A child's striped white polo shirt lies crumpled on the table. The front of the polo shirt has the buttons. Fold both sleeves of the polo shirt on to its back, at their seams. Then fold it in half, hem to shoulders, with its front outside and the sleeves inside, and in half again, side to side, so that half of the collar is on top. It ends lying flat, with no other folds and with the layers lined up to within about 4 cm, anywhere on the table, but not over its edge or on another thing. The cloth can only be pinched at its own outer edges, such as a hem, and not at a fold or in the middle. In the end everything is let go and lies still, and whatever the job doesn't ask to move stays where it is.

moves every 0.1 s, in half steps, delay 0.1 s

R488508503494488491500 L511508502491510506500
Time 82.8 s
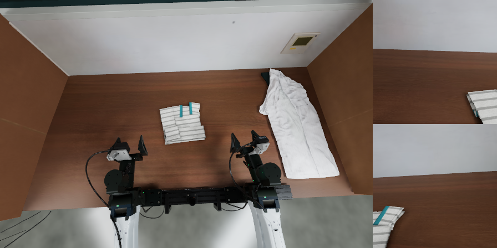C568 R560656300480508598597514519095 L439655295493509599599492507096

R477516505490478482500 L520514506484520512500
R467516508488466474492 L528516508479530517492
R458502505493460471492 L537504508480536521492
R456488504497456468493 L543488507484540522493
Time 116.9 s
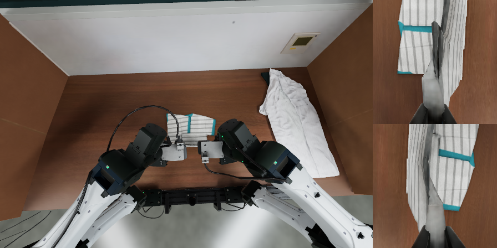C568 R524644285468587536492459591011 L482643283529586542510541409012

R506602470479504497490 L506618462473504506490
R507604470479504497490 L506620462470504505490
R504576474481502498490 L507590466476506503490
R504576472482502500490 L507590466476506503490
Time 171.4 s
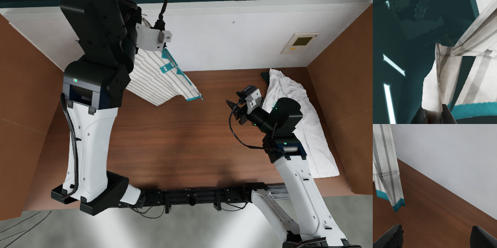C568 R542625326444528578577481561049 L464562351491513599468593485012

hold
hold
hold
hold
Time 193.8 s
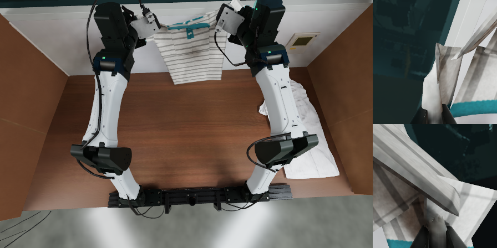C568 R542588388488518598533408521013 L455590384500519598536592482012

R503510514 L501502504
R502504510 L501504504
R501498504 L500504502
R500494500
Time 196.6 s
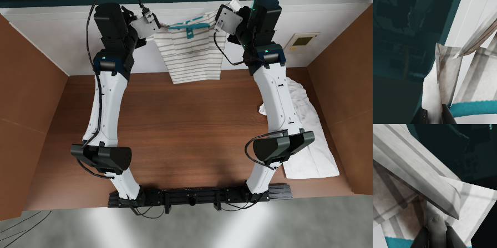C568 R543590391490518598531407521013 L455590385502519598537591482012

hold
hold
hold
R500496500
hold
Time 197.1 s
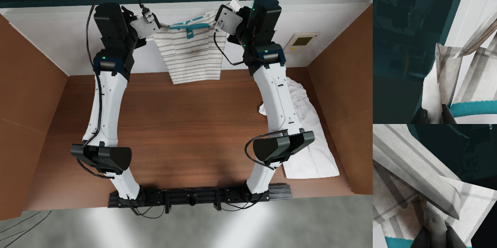C568 R543590391490518598531407521013 L455590385502519598537591482012

R500496500
R500496500
R500496500
R500496500
R500496500
R500496500
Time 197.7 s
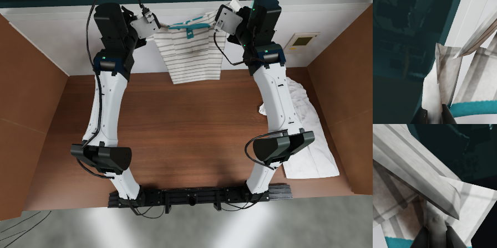C568 R543590391490518598531407521013 L455590385502519598537591482012

R500496500
R500496500
R500506500
R500516498
R502528498
R501540496
R503536495
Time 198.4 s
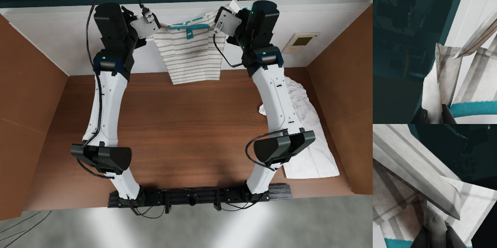C568 R543593391490518598531407520013 L455590385502519598537591482012

R503532493 L500498500
R504520491
R504518491
R504516491
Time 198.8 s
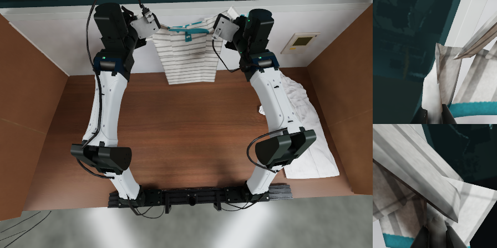C568 R543597391490518598531407520013 L455590385502519598537591482012

R504518491
R504520491
R505522493
R505522493
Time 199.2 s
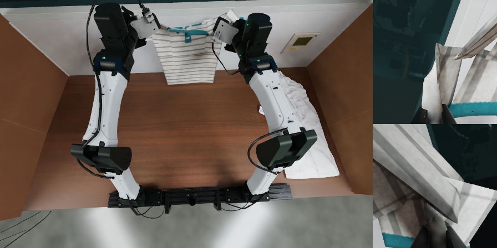C568 R543600391490518598531407520012 L455590385502519598537591482012

R505518493 L500496500
R504512491 L500496500
R506506490 L500496500
R506502490 L500496500
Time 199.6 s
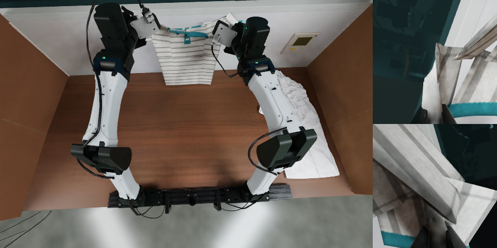C568 R543602391490518598531407521012 L455590385502519598537591482012

R505500493 L500496500
R505502493 L500496500
R505504495
R503502497
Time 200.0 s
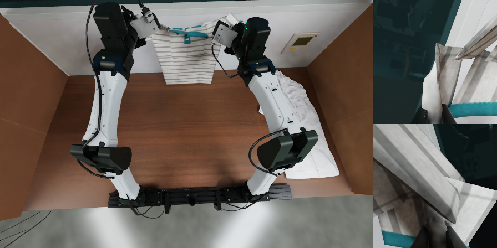C568 R543602390490518598531407520012 L455590384502518598537591482012

hold
hold
L500504502
hold
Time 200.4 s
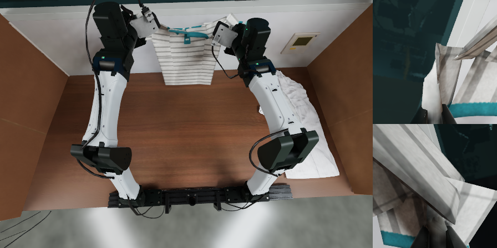C568 R543602390490518598531407520012 L455589384502518598537591483012

hold
hold
hold
hold
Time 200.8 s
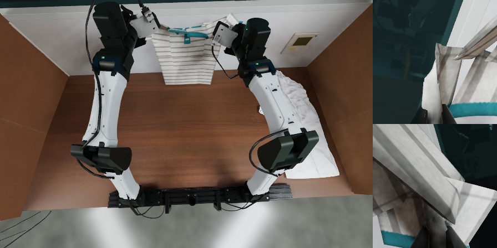C568 R543602390490518598531407520012 L455589384502518598537591482012

hold
hold
hold
hold
hold
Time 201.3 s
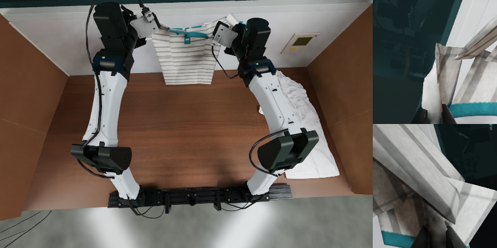C568 R543602390490518598531407520012 L455590384502518598537591482012

hold
hold
hold
hold
hold
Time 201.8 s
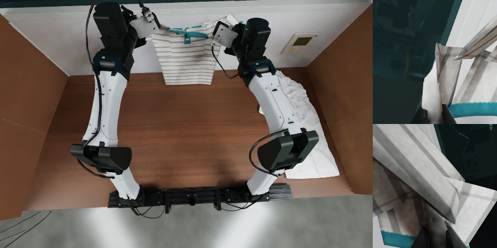C568 R543602390490518598531407520012 L455590384502518598537591482012

hold
hold
hold
hold
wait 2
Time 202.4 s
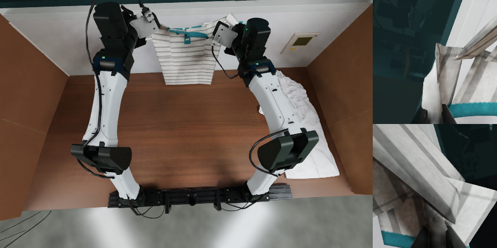C568 R543602390490518598531407520012 L455590384502518598537591482012

hold
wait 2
R501518475494498499490 L501518475494504501490
R503536450489494498490 L503536452488506501490
R503544434487492497490 L506544427486508501490
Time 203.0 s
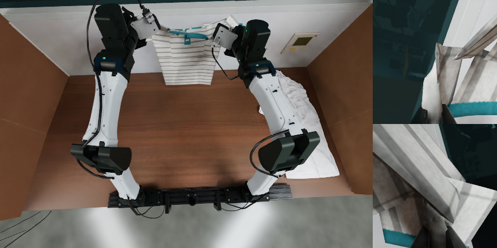C568 R543605388489521597531408523012 L455594384502522598537591479012

R499522451492492500490 L505502431496508501490
R497524451492492500490 L505482423500510500490
R498538445489492498490 L506492417498510498490
R500554436485490497490 L508516410493512497490
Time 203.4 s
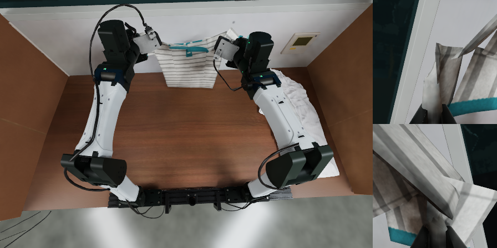C568 R544610377487527595530409530012 L455602375504531595535589470012

R498538455489492498490 L507508431496510499490
R498536453489492498490 L507510431496510499490
R500548445487492497490 L507518424494510499490
R500558434483490496490 L507528412489510498490
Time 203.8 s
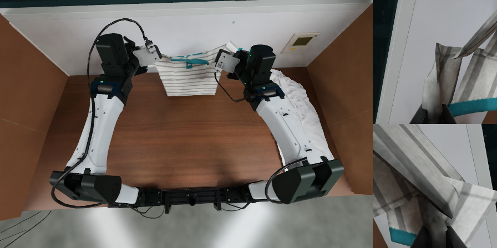C568 R544616366483533593528411537012 L456609364508537592534586462012

R498544453487490495490 L507514431494510499490
R498542453487490495490 L507516431493510497490
R498552447485490495490 L507528424489510498490
R501562434482490494490 L507540412485512499490
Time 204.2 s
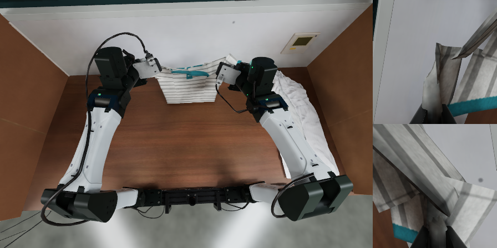C568 R544622358481539590526414543012 L456613355510542590533584457012

R500544453487490495490 L507522433492510500490
R500544453487490495490 L507522433493510497490
R498554447485490495490 L508534426489510498490
R500566434480488494490 L507548414485512499490
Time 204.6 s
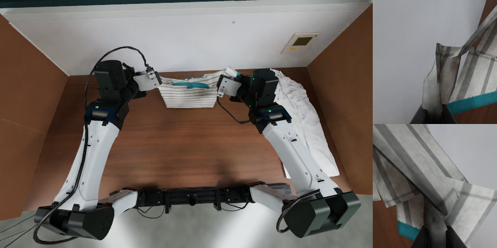C568 R545628348478545587524417550012 L457618345513548587531581450012

R500550453487490495490 L507530433491510498490
R498546453487490497490 L507528433491510498490
R500554445485490495490 L508538426489510498490
R500564434480488494490 L508548416485512499490
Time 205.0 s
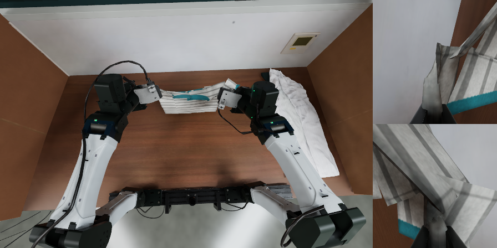C568 R545635338476551582522420556012 L457625335516554582529577444012

R498548453485490495490 L508532435491510498490
R498548453485488497490 L508532437491510498490
R498556445483488496490 L508542428487510497490
R499566433481488496490 L510554416483512498490
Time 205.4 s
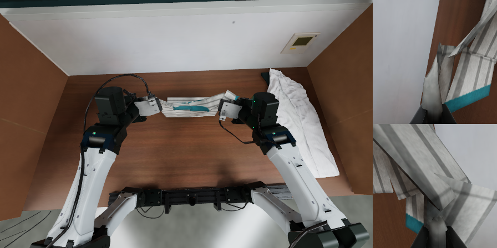C568 R546641329474558577519424563012 L458631325519560578527573437012

R500548453487490497490 L510536436491510498490
R499548451485488497490 L510536436491510498490
R499556443483488496490 L510544428487510497490
R501566430478488495490 L512556417483512498490
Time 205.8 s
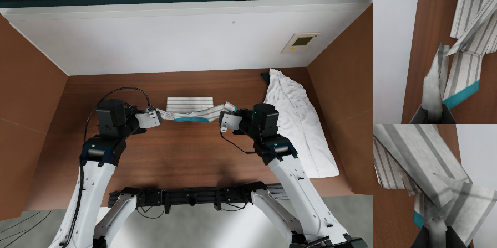C568 R546648319471563572516429568012 L458637315521565573525569432012

R499550451485490495490 L513538438489510496490
R497548451485488497490 L513540438489512496490
R495556444483488496490 L515548429487512497490
R496564429479486497490 L514558417485514497490
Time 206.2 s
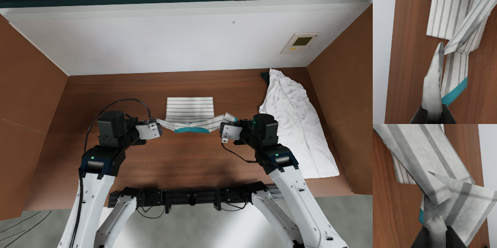C568 R547654309470568567513433573012 L458643305523571567522563426012

R497548449485488497490 L513540438489512498490
R495548450483488498490 L515542439489512496490
R495556442481486496490 L516550433485512497490
R496566429478486495490 L516562418483514498490
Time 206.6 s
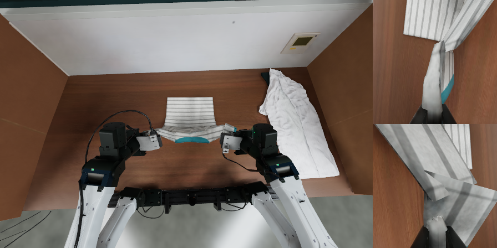C568 R547661300469573561510439578012 L458650296524575561520558421012

R494548448483486496490 L515544439489512496490
R494550454480484494490 L516552445485516499490
R493558452477480491490 L516566445480518502490
R495574442471478488490 L516582435474520504490
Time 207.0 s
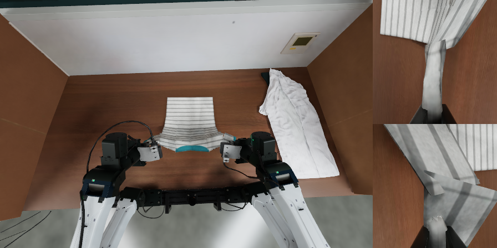C568 R548668292469578554506445583012 L459656287526579555516553417012

R495552458480482492490 L514558452482518502490
R494552466479480490490 L513560460482520504490
R494560466474476485490 L514572462479522507490
R494562464472476486490 L513580460475522508490
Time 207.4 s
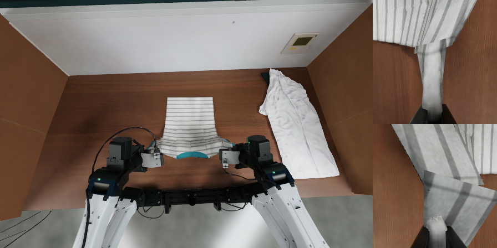C568 R548676286469584545497452588012 L459666281526586545509544411012

R497570462467474483490 L512586460472524511490
R500568463469474482490 L508582463474524510490
R502566465471476482490 L507578466476522512490
R502546475480482486490 L504554472485516507490
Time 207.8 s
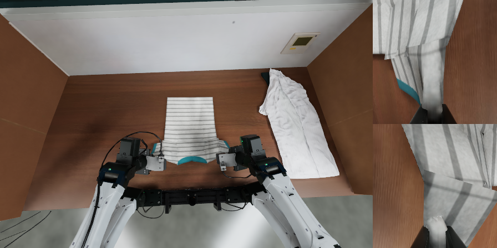C568 R547685281471591529485466593012 L460678276525593529497530405012

R504540481485484487490 L502546475487514507490
R502536483487484487490 L503544477489514507490
R504538481483486487490 L503544477489514507490
R506534480485486489490 L502542475487512505490
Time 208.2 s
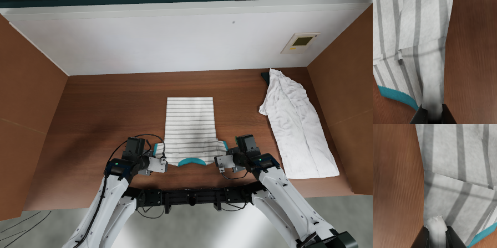C568 R547690279475595520478474594012 L461684274523595521490524403012

R505530485488488491490 L501536475489510505490
R505528485488488491490 L501532477491510504490
R505528485488488491490 L503530477493510504490
R505528485488490491490 L503528479493508504490
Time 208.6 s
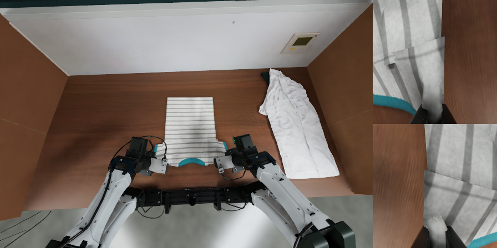C568 R547693278477596516474479594012 L460689273520597515486518403012

R504526483488490491490 L503530477490508502490
R505524485490490492490 L501524479492506502490
R503518487490492494490 L502518481494506501490
R503516487493492495490 L502514483496506501490
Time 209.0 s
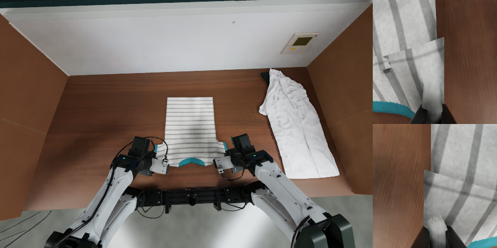C568 R547695277479597513472481594012 L461691272519597512484515402012

R504514489493494495490 L502514483
R504514489493494495490 L502512483
R504514489493494495490 L502512483
R502510491495494497490 L501508487
